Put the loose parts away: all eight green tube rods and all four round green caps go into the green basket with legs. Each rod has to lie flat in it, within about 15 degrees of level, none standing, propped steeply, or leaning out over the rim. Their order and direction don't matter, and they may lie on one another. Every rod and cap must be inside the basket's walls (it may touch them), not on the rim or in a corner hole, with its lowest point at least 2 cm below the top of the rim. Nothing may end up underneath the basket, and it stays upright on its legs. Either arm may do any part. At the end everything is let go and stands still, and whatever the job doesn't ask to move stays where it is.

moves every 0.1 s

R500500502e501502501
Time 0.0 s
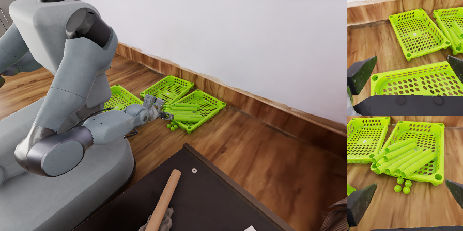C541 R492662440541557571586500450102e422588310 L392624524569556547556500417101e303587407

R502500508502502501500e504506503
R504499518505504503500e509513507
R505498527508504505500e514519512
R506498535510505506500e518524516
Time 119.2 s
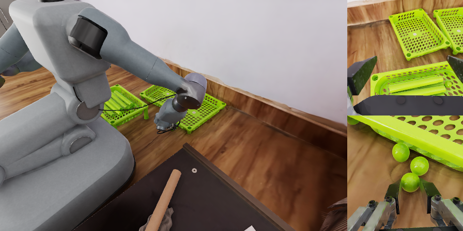C541 R499715459516581557597499474028e518581370 L392624524569556547556500417101e303587407

R500477499
R501467502500499500490
R499463503500497500490
R496462503500496500490
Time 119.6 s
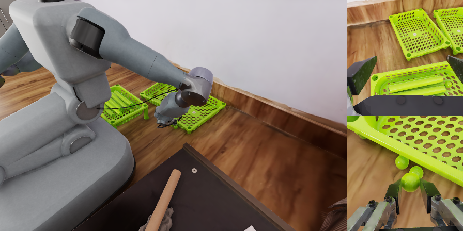C541 R499703459515581557597499476028e521574366 L392624524569556547556500417101e303587407

R494464502499495501490
R495478502500497501490
R498491502
R498499499
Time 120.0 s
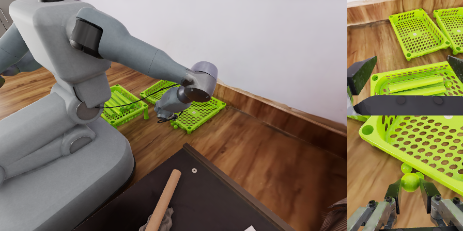C541 R498696460512581557598500479028e523569363 L392624524569556547556500417101e303587407

hold
hold
hold
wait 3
R491490502499498500490
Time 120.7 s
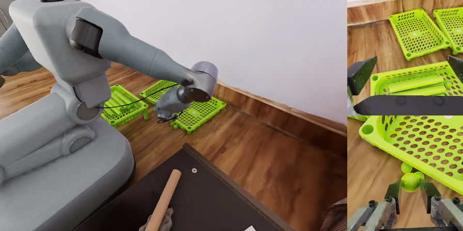C541 R497695459512582556598499480028e523569363 L392624524569556547556500417101e303587407

R482480505499496500490
R475475510500495500490
R473476510500494500490
R470480510499494500490
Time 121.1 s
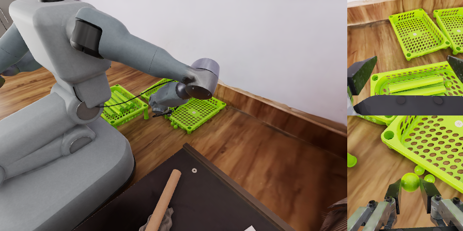C541 R488687462509582556599499486028e524567364 L392624524569556547556500417101e303587407

R470481511499495500490
R467483512500495501490
R468485512500494501490
R467487512499494500490
